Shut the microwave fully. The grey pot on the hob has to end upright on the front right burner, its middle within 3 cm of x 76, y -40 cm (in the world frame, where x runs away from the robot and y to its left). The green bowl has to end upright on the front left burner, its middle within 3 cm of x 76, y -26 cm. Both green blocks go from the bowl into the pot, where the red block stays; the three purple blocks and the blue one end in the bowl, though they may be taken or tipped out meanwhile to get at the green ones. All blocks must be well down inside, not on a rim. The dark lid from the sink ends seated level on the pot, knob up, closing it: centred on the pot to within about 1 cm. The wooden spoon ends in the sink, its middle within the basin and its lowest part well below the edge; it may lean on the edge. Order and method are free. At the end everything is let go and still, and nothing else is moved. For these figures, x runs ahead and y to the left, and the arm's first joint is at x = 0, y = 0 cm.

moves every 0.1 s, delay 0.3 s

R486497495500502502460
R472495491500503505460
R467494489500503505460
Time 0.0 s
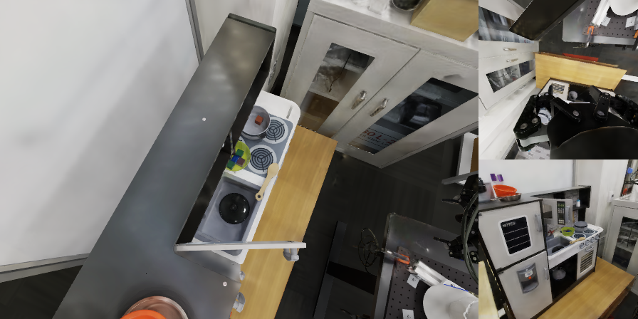C572 R623647259493597525472522407088e722578168

R469495491499503505460
R468493490499503506460
R467493489499503506460
R467494489500504505460
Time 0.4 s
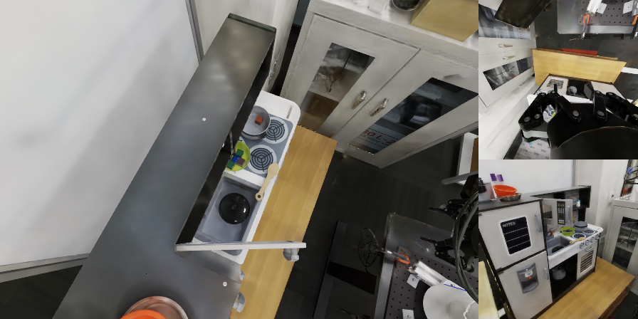C572 R613645256488596526467520408063e720575171

R466494490500504505460
R467494489499503505469
R467494490499503506478
R467493490499504506487
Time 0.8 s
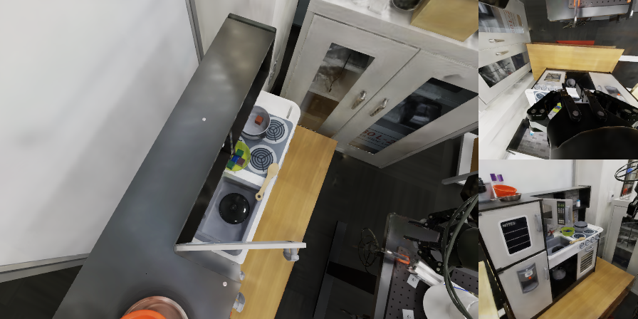C572 R600642252482595526460517410026e716572174

R467494489500504505500
R467494489500503505500
R467493490500503506500
R467494489499503506500
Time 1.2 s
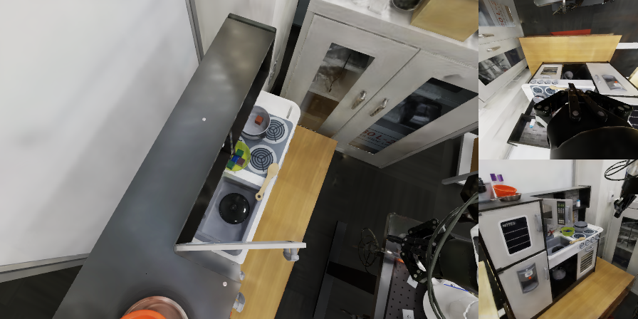C572 R587640247475593526454512412000e710569176

R467494489499504505500
R467494489499504505500
R467494489500503505500
R467495489500503505500
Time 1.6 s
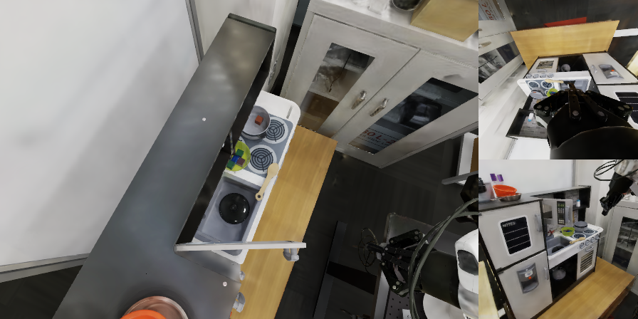C572 R573637243469591527449508414000e703566178

R467495488499503505500
R467495487500503504500
R468495487500502504500
R469497485500502503500
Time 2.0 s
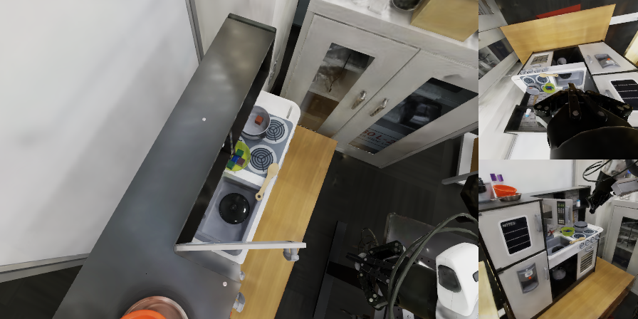C572 R560635238464589528445504417000e695564180

R470497485
R470498484
R469499483
R469500488
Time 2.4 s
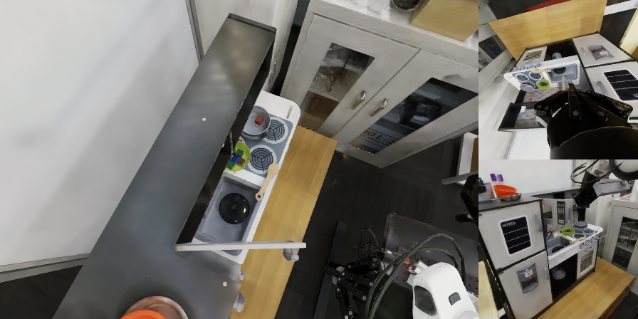C572 R547633232460587528442500418000e687562182

R467500492
R466499503
R466499509
R469499517
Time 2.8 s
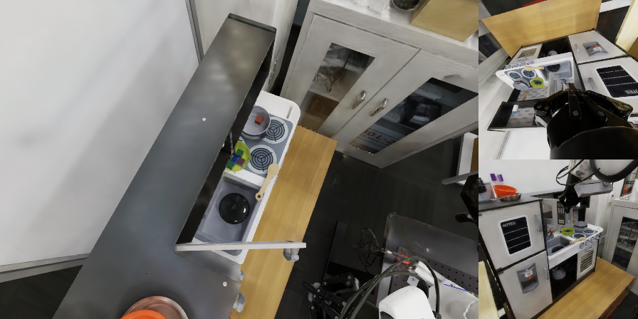C572 R534633225460587528442500418000e677561186

R472500520
R480499526
R486499530
R492499533
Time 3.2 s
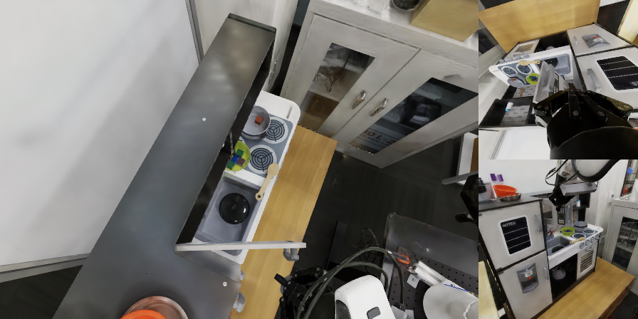C572 R521633230460587528442500419000e665562191

R494500532
R494500533
R494499533
R492500532
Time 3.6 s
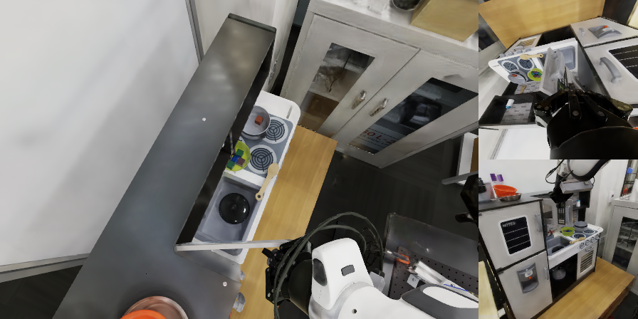C572 R516633243460587529442501419000e658564196

R490500532
R487500532
R485500531
R483499529
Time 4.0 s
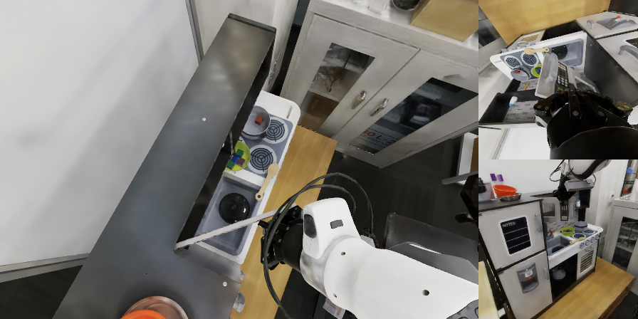C572 R514633257460587529442501419000e653566201

R482499528
R479499527
R477500526
R475500523
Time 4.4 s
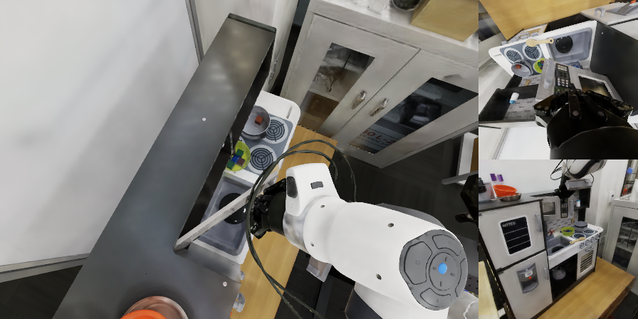C572 R509633270460587529442500419000e645570208

R478499519
R484499514
R487499510
R487499508
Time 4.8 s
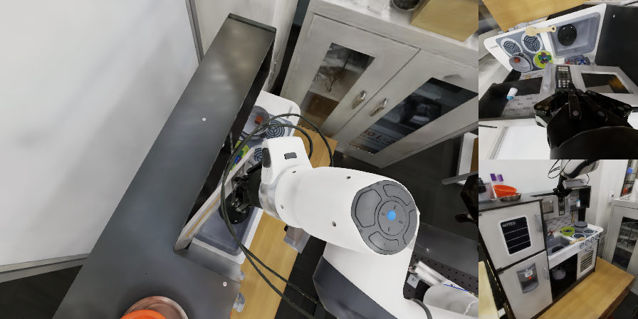C572 R500634281460587529442500419000e636577214

R487499507
R490500506
R494500504
R495499504
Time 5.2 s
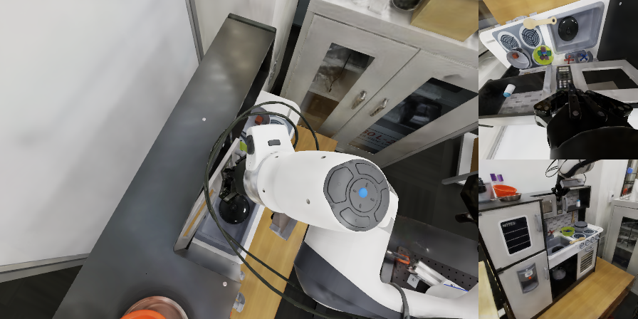C572 R494633285460587529442500419000e631582218

R494499504
R493500504
R492501503
R495500502
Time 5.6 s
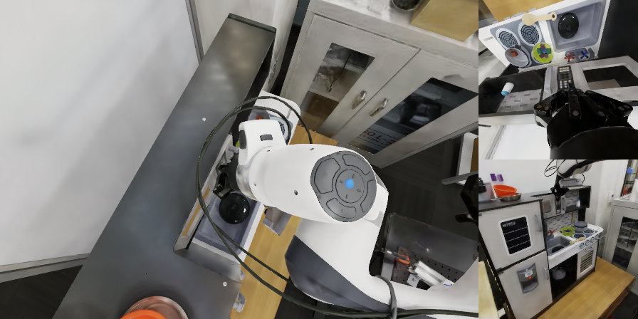C572 R492633287460587529442500419000e627586219

R496499502
R496499502
R496499502
R496499502
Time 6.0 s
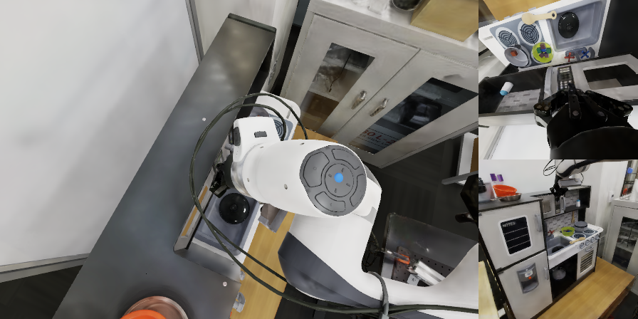C572 R491634288461588528442500419000e626587220

R496499502
R496499502
R496499502
R496499502
R496499502
R496499502
R496499502
R496499502
R496499502
R508502497
R520504493
R531511489500503501536
R532514489500506501536
R525523494499512500534
R521528499499516499525
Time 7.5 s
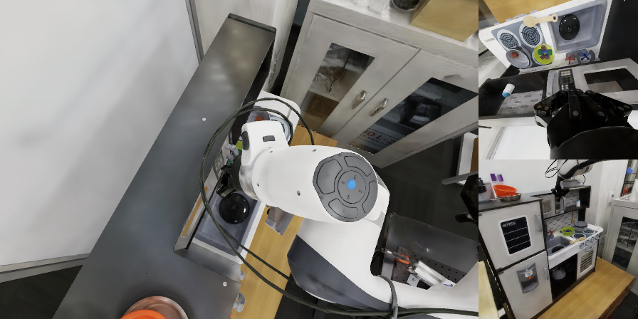C572 R496635286461587529441500419001e630583218

R516528501499518498516
R516528501499519498508
R516528502499519498500
R514528503499519499500
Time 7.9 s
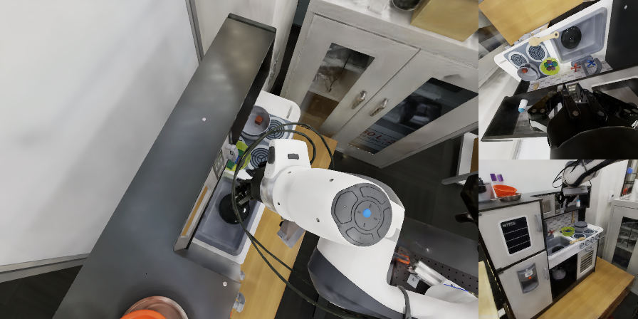C572 R506645284467588534427499432032e636577214

R512529503499518499500
R512528503499518499500
R512528504499519499500
R511528504499519499500
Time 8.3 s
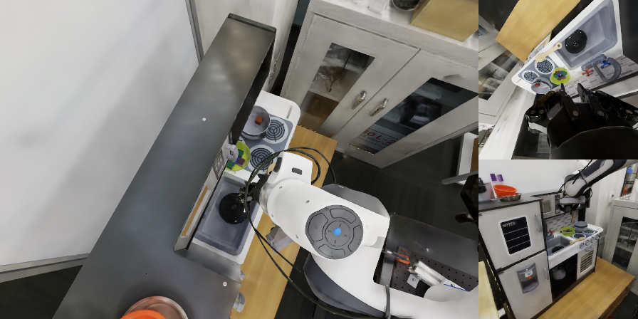C572 R513657285479590539411499455036e634578212

R509528504498519499500
R508527504498519499500
R508527504498518499500
R507529504498518500500
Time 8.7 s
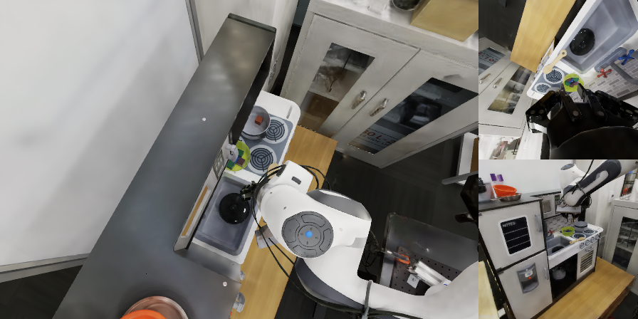C572 R518669286492591540402499482036e630581212

R506529504498519500500
R505526505498518500500
R502515502499510500500
R501512502499508500500
